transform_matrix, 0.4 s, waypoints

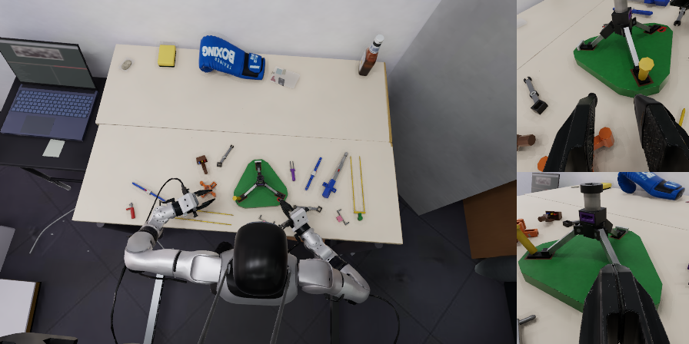R 238 -67 68, 78 62 -8, 63 -78 0, 0. L 240 180 87, 50 -82 -27, -87 -46 -18, 27. Camera -13 14 1079, 33 1 -94, 6 -100 1
right matrix: 0.061 0.626 0.778 0.238 0.052 -0.780 0.624 -0.067 0.997 0.002 -0.080 0.068; gripper: 0.000
left matrix: -0.024 -0.867 0.497 0.240 -0.330 -0.463 -0.823 0.180 0.944 -0.184 -0.275 0.087; gripper: 0.027

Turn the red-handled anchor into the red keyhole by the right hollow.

right matrix: 0.060 0.626 0.777 0.238 0.051 -0.780 0.624 -0.067 0.997 0.002 -0.079 0.068
left matrix: 0.341 -0.746 0.572 0.274 -0.540 -0.654 -0.530 0.274 0.769 -0.128 -0.626 0.088; gripper: 0.028
